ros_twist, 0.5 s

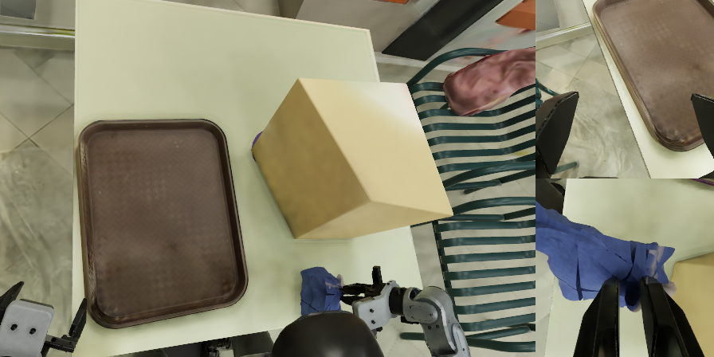R 132 -225 141, 17 45 -88, 94 20 28, 12. L 154 286 196, 76 -27 -58, -33 -94 1, 82. Camera 136 212 870, 28 -36 -89, -6 -93 35

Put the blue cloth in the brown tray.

right_twist: {linear: {x: 0.058, y: 0.087, z: 0.005}, angular: {x: 0.33, y: -0.13, z: 0.01}}
right_gripper: {position: 0.000}
left_twist: {linear: {x: 0.000, y: 0.000, z: 0.000}, angular: {x: 0.00, y: 0.00, z: 0.00}}
left_gripper: {position: 0.082}
